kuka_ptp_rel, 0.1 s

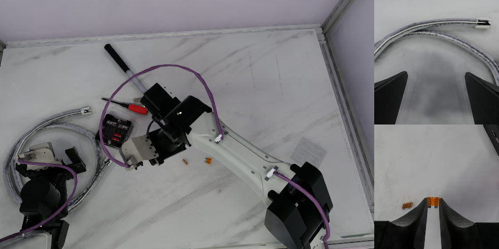R joints 40 126 108 -60 -25 -74, 325 28 67, -14 44 -89, 90 44 8, 18. L joints -6 91 11 64 -19 -1, 346 329 46, 94 23 -26, 22 -97 -8, 84. Camera 142 -10 763, 34 -4 -94, -8 -100 1

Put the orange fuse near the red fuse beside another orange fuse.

R: PTP_REL {A1 0.75, A2 1.17, A3 -0.05, A4 0.13, A5 0.09, A6 0.62}
R: GRIP(10.7)
